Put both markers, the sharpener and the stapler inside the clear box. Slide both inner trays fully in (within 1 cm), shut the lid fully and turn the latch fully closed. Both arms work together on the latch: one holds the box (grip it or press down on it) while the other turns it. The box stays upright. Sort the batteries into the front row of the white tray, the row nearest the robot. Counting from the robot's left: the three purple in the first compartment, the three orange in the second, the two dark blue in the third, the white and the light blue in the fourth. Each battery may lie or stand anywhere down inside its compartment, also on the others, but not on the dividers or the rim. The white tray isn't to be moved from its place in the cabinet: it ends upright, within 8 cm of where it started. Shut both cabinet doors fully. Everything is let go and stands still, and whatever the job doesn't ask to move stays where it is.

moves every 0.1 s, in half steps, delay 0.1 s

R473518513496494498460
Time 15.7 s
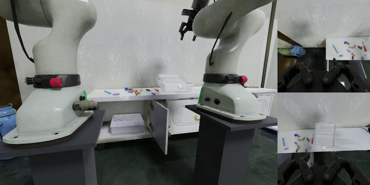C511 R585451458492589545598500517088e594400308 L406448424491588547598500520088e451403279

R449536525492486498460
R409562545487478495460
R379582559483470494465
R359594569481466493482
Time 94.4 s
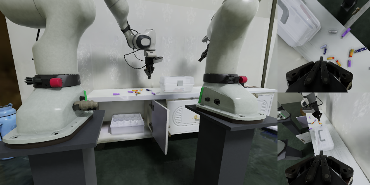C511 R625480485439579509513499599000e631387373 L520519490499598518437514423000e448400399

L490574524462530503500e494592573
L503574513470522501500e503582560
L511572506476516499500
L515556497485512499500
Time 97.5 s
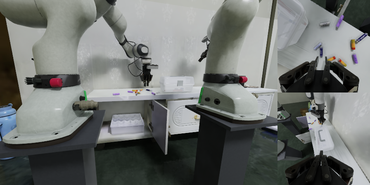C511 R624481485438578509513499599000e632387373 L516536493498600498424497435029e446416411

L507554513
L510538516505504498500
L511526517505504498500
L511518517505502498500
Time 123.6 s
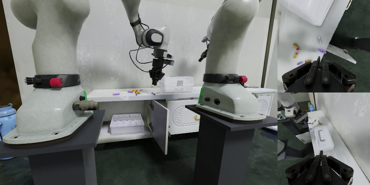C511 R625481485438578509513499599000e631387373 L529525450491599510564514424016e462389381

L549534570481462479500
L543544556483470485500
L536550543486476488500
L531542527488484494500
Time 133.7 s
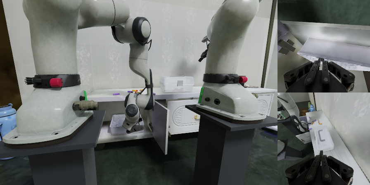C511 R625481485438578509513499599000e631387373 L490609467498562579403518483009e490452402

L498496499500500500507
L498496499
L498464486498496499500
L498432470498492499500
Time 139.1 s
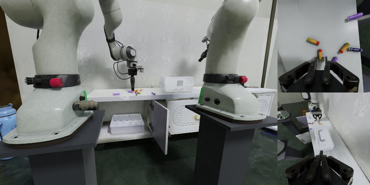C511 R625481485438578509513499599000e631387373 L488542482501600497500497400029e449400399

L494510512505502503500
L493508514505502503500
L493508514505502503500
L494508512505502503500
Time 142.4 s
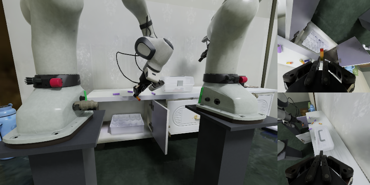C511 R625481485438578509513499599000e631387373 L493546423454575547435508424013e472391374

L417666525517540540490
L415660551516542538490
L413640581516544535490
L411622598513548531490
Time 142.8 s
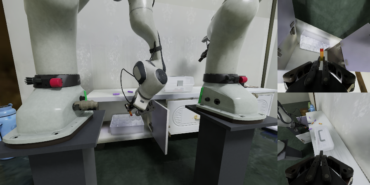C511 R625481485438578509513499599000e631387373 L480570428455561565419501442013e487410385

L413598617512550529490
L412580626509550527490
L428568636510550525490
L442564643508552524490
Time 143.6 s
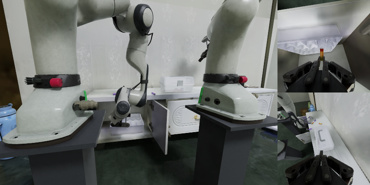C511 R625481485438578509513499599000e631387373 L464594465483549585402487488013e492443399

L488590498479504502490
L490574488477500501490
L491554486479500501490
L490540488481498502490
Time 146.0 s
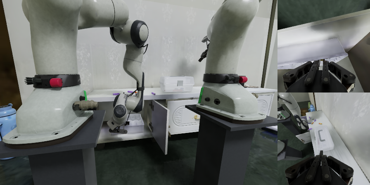C511 R625481485438578509513499599000e631387373 L463610463485562577401485493013e487452404

L500494500502500501507
L500494500
L506464488502494496500
L514434473504488493500
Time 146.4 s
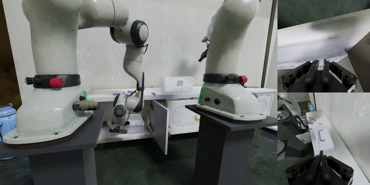C511 R625481485438578509513499599000e631387373 L462610464484562577401485491020e487450404

L530404441508472484500
L542382414511460474500
L553378397516450465500
L553382392519446463500
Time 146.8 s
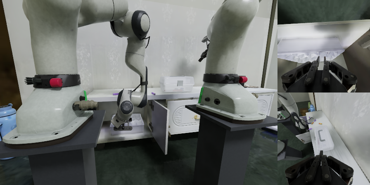C511 R625481485438578509513499599000e631387373 L468599455475561575404495472020e489440400

L548390399520444461500
L541400408521444459500
L536404422519442458500
L533404432518442457500
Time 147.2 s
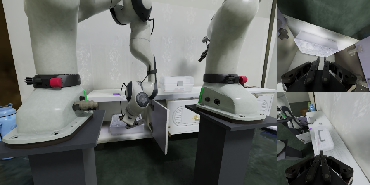C511 R625481485438578509513499599000e631387373 L478585439464561571418515445020e490426394

L532402442513442457500
L532400451510440455500
L527400460505440455500
L524402467502438454500
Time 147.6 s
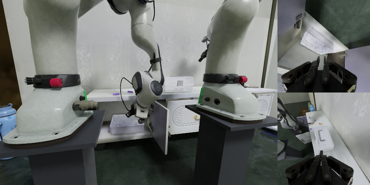C511 R625481485438578509513499599000e631387373 L485573430457566562443532425020e486413389

L519402476501436455500
L517404480501436455500
L515408485500436457500
L515412488501436458500
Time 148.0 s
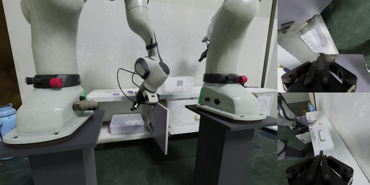C511 R625481485438578509513499599000e631387373 L491560426455577545478539411020e476400385

L513416493502436461500
L511418497504434462500
L508424502506434463500
L505428507508434463500
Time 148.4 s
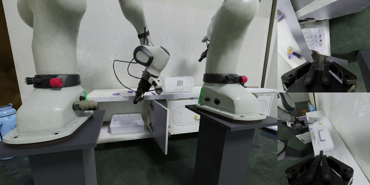C511 R625481485438578509513499599000e631387373 L495549425458586529516539409020e467391380

L503432513508432466500
L501436516508432466500
L501442521508432466500
L499446524508432466500
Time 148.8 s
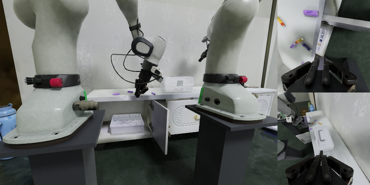C511 R625481485438578509513499599000e631387373 L497540428466592518552534421020e460385375

L494452529506432467500
L492454532505432469500
L489460535502432470500
L491464536502434470500
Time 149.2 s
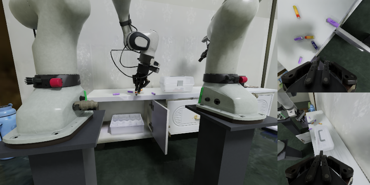C511 R625481485438578509513499599000e631387373 L498533433479597509580522444020e455382371

L490472533500440473500
L490478528500446478500
L490486524498454481500
L493490523498458483500
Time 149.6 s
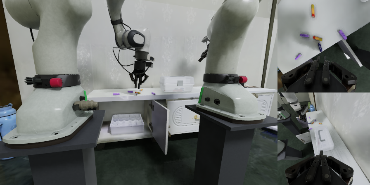C511 R625481485438578509513499599000e631387373 L498530438491600503594510468020e452381370

L493496521497464485500
L493500521496468487500
L495512518497474489500
L498522517497478492500
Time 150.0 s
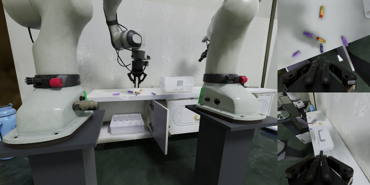C511 R625481485438578509513499599000e631387373 L497529441498600501599502485020e450381371

L499524511497486496500
L502524505496490498500
L503520504496492498500
L502516505496492498500
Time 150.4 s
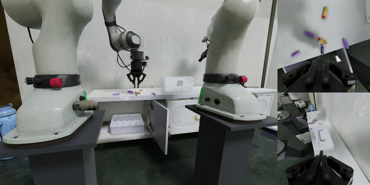C511 R625481485438578509513499599000e631387373 L497530441500600501599500488020e450381372

L502514505498494499500
L502514505498494499500
L503512506
L503510506
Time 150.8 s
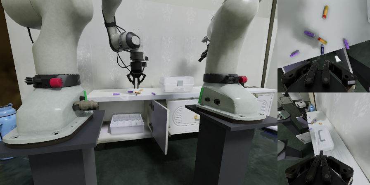C511 R625481485438578509513499599000e631387373 L497531441501600500599499490020e450382373

L503504506
L504500505
L503498504
hold
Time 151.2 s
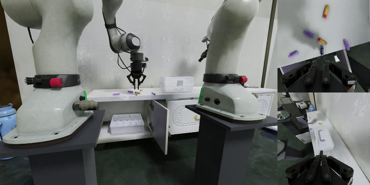C511 R625481485438578509513499599000e631387373 L498532442501600500600499491020e450382375

hold
L496498498
L496498498
L496498498
L496498498
L496498498
L496498498
L496498498
L495522502499502502510
L493546505499504502510
L493558505499502502509
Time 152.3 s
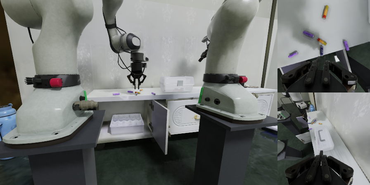C511 R625481485438578509513499599000e631387373 L497533442500600500599500490030e450383376

L498566508
L502558510
L507548513
L508532511
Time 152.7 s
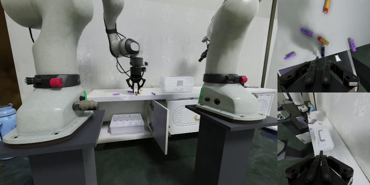C511 R625481485439578509513499599000e631387373 L496541442500600498599500490030e451386381

L510518512
L508510511
L506504510
L506504510
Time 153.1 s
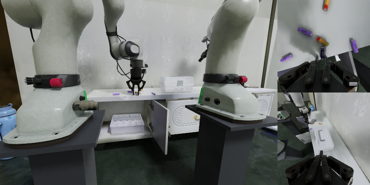C511 R625481485439578509513499599000e631387373 L496543442500600498599500490030e452387383

L504506509
L503506506
L503506504
L504504502
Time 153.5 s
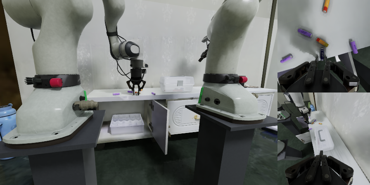C511 R625481485439578509513499599000e631387373 L497543443500600499599500490030e452387383

hold
hold
hold
hold
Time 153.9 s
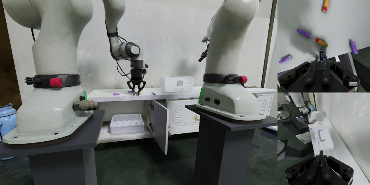C511 R625481485439578509513499599000e631387373 L497543443500600499599500490030e452388384

hold
L498500499500500500470
L498500499500500500470
L498498499500500500472
L498498499500500500487
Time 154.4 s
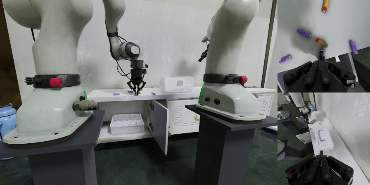C511 R625481485439578509513499599000e631387373 L497543443500600499599500490013e452387383

L498464490501506503487
L498430483503512508487
L498414456504530518490
L493402431507546531490
L487422412508558538490
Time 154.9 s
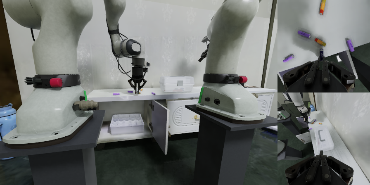C511 R625481485439578509513499599000e631387373 L498537441494600501598506479013e453385378

L483448403507562542490
L476478407505562543490
L472498418502560544490
L468514436500560543490
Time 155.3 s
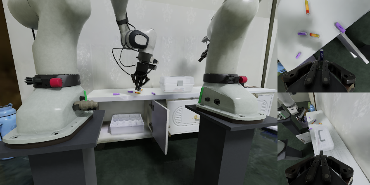C511 R625481485439578509513499599000e631387373 L498533429475596510582527449013e455381370

L465524450500560543490
L463538467499560542490
L461552475499560542490
L460568486498560544490
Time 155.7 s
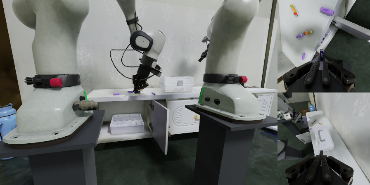C511 R625481485439578509513499599000e631387373 L493537424460589523553543427013e460383371

L458576494498560544490
L460586504498560544490
L462592512499560545490
L468598517499558545490
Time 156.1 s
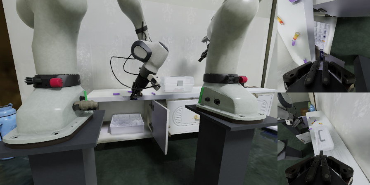C511 R625481485439578509513499599000e631387373 L487548424453579539516551416013e468391379

L470604518501558546490
L476606524501558546490
L480606530503560547490
L485600542504560545490
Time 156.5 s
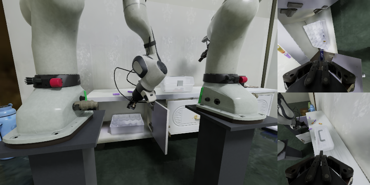C511 R625481485439578509513499599000e631387373 L482563428452568555478552417013e479404387

L488594550501560546490
L490582567501560546490
L491572579498562546490
L489560596498562546490
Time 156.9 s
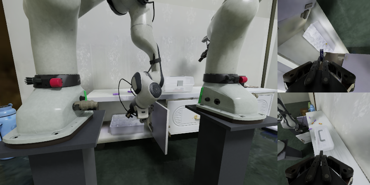C511 R625481485439578509513499599000e631387373 L481577437460557571443545432013e489420392

L487550604500562547490
L482546612502562548490
L481546616504562549490
L480562609503556547490
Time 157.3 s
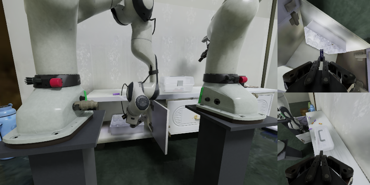C511 R625481485439578509513499599000e631387373 L479585455475550583416531456013e492433395

L482580601501552541490
L488594563493536530490
L494604529485524519490
L500596500478512511490
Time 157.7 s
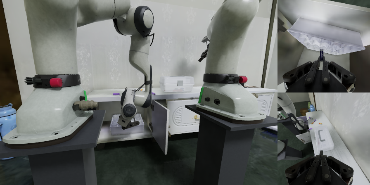C511 R625481485439578509513499599000e631387373 L476596467487548587404518476013e493445398

L501580489477506506490
L498556490478502504490
L494542490480498503490
L492524494487498504490
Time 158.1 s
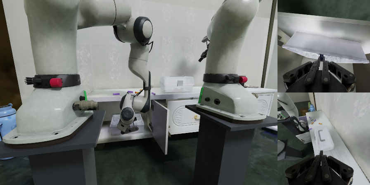C511 R625481485439578509513499599000e631387373 L478607466490556582404515478013e492452400

L491514495491498504490
L492508494493498505490
L493508492495498504490
L493506492495500504490
